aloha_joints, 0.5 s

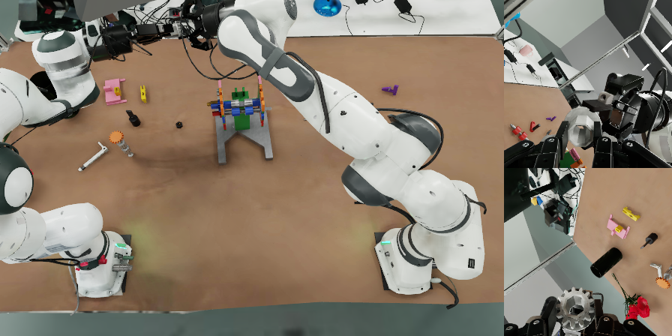R joints -101 -41 134 -65 79 142 63, 547 200 492, 31 82 -48, -64 -19 -74, 45. L joints 16 -11 -24 -131 -103 108 66, 545 233 487, 30 -95 -2, -55 -19 82, 27. Camera -177 3 1172, 39 0 -92, -1 -100 0
[0.287, -0.200, -0.417, -2.285, -1.797, 1.886, 1.156, 0.32, -1.765, -0.715, 2.332, -1.142, 1.374, 2.471, 1.102, 0.53]

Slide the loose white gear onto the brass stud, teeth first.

[0.286, -0.203, -0.415, -2.288, -1.797, 1.885, 1.156, 0.00, -1.761, -0.716, 2.327, -1.142, 1.375, 2.470, 1.104, 0.73]
